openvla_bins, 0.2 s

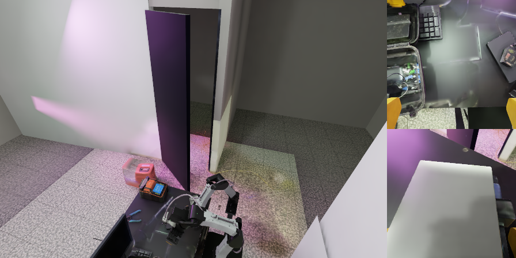R 4 597 1522, -24 2 97, 95 -20 24, 93. L -108 553 1063, -46 61 65, 34 -55 76, 94. Camera 1519, 0 -81 -58

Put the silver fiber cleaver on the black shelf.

128 128 128 128 128 128 145 128 128 128 128 128 128 255
